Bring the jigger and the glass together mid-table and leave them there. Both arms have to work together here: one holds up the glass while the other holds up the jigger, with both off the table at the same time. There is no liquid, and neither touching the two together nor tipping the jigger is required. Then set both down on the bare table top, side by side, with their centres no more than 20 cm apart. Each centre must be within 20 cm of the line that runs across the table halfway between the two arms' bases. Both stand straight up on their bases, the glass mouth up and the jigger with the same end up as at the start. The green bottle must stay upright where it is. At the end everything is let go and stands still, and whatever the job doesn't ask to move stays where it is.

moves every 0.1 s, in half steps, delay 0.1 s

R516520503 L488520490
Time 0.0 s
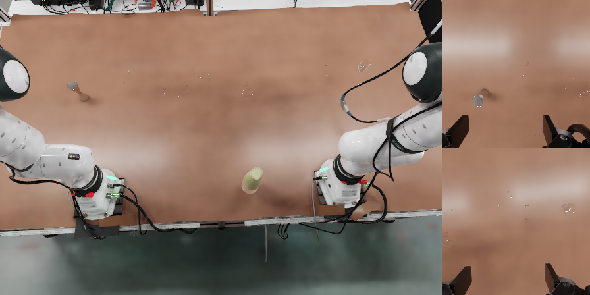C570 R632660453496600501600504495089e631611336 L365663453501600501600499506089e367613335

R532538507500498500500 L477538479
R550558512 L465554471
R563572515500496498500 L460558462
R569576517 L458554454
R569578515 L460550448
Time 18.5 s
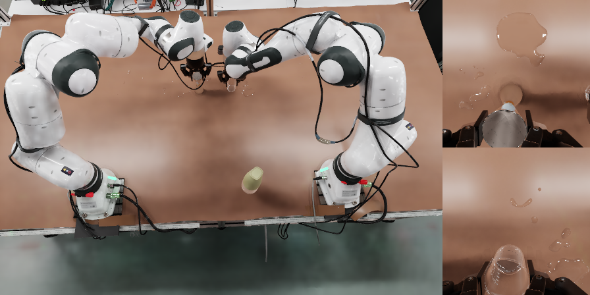C570 R516770436501600498600499505049e592640372 L474754434499600500600501505049e399633360

R492506502 L510516506
R494506502 L508512504
R498506500500500500540 L506508502500500500540
R498506500500500500540 L504502502500500500540
R500506500500500500540 L502502498500500500540
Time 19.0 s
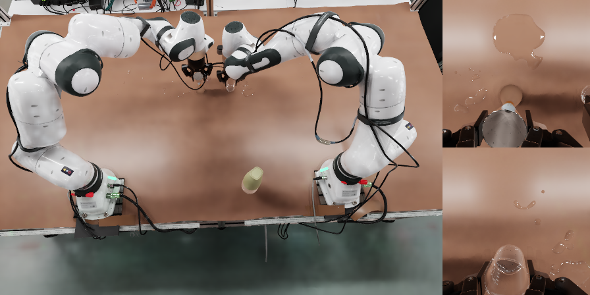C570 R515770437500600500600500506049e592640372 L475756435500600500600500505049e399634361

R500504500500500500533 L500500496500500500535
R502498500500500500519 L498500498500500500523
R502492502500500500506 L498498498500500500511
R502488502
R502490500
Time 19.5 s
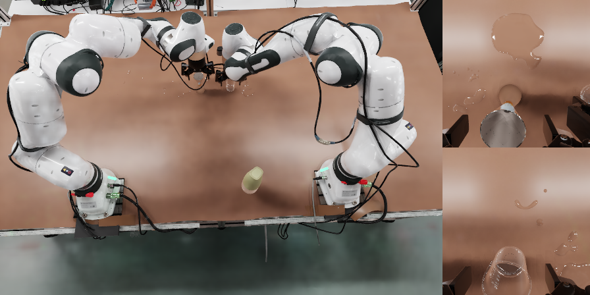C570 R514771437500600500600500506088e591641372 L476757435500600500600500505090e400634361

R504492498
R504494496
R506494496
R506494496
R506494496
R506470496 L498474498
R506444496 L498448498
R504418496 L498418498
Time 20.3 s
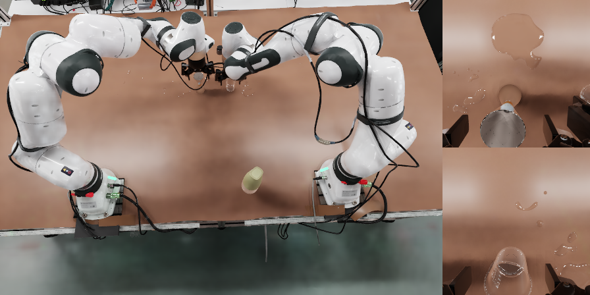C570 R514770437500600500600500506088e592640372 L476756435500600501600500505090e399634361

R502402494 L494396494
R500396492 L492386490
R498396490 L491384486
R496430488494500504500 L493418484494500500500
R494464488494502504500 L495452482492500500500
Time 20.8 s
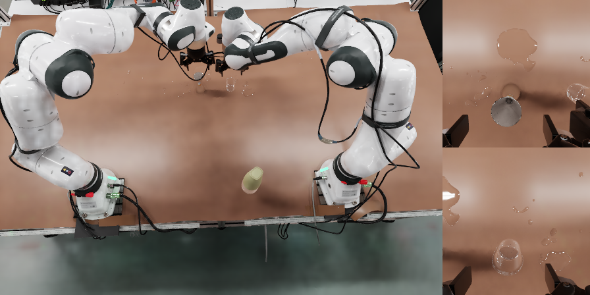C570 R516752438502600503600498506088e595633366 L476739437499600504600501505090e397629357

R490492488492500506500 L497480480490500498500
R489508486492500506500 L499496482490500498500
R488510488492500506500 L501498482490500498500
R488510488492500506500 L501498482490500498500
R488510490492500506500 L501496486492502498500
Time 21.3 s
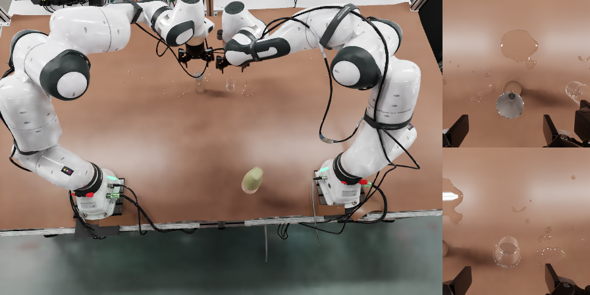C570 R516748438502600502600498505088e597631365 L476736436499600503600501506090e396628355

R492510494494500504500 L500496492494502498500
R494508498 L500496498
R496504500 L500496500
R496500502
R494498504
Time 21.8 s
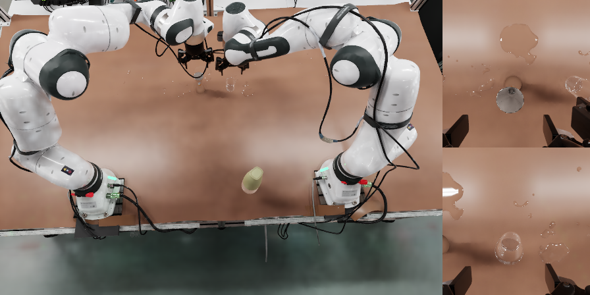C570 R515749436501600499600499505088e597632366 L476735435500600500600500505090e396628355

R496496504
R496498504
R498498502
hold
hold
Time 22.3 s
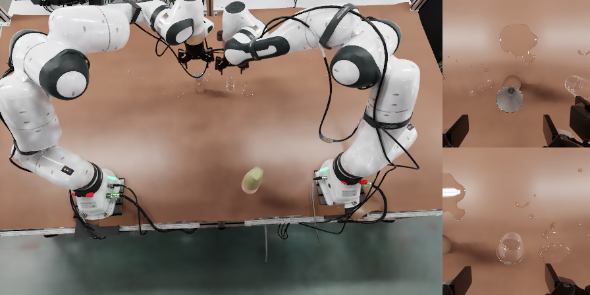C570 R515749437500600499600500505088e597632366 L476735435500600500600500505090e396628355

hold
hold
hold
hold
hold
